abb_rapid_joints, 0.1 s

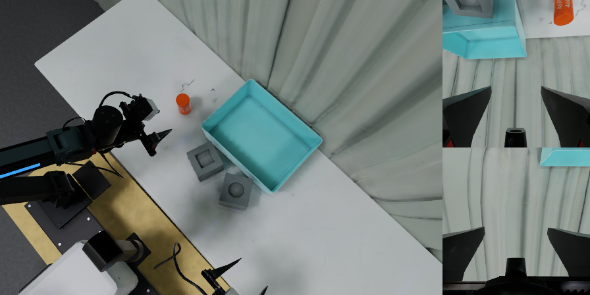R joints -1 2 0 0 0 -1, 251 -253 252, 100 2 -8, -2 100 -1, 85. L joints -13 60 37 -9 -2 -3, 341 194 259, 83 -15 -54, 16 99 -3, 65. Camera 239 -163 1101, 20 22 -96, 74 -67 0
T_ROB_R: MoveAbsJ [-0.8,1.9,0.5,-0.3,0.3,-0.6], vmax, fine, tool0;
T_ROB_R: g_MoveTo 85.0;
T_ROB_L: MoveAbsJ [-13.3,59.9,37.1,-8.6,-1.6,-2.9], vmax, fine, tool0;
T_ROB_L: g_MoveTo 64.6;

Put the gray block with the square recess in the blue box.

T_ROB_L: MoveAbsJ [-16.0,70.8,42.7,-10.5,-2.4,-3.6], vmax, fine, tool0;
T_ROB_L: g_MoveTo 60.9;
